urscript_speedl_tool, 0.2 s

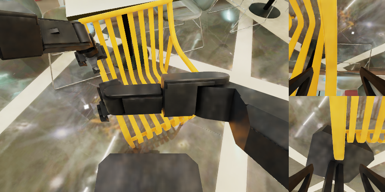R -110 507 194, -3 99 -12, 92 7 39, 83. L -253 478 476, -12 94 32, -91 2 -41, 84. Base. Camera 1138, 0 87 49, 100 0 0

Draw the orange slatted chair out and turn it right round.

speedl(in_tool([0.040, 0.004, -0.098, -0.07, 0.21, -0.14]), a=5) # right
rq_move(39) # right
speedl(in_tool([0.002, -0.037, -0.071, 0.12, -0.01, 0.08]), a=5) # left
rq_move(38) # left
set_base([0.000, 0.000, 0.00])
